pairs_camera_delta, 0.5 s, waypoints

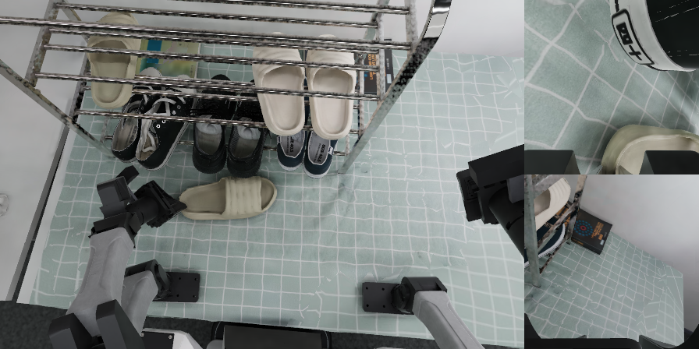R 378 14 584, 6 -60 80, 89 -34 -32, 56. L -213 91 906, 35 -26 90, 72 -53 -44, 15. Camera 915, 0 -30 -96

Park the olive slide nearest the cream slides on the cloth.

R: position x=+0 y=+0 z=+0 grip=+1 | L: position x=+146 y=+20 z=-13 rotation rx=+1.2 ry=+0.1 rz=-0.8 grip=-15
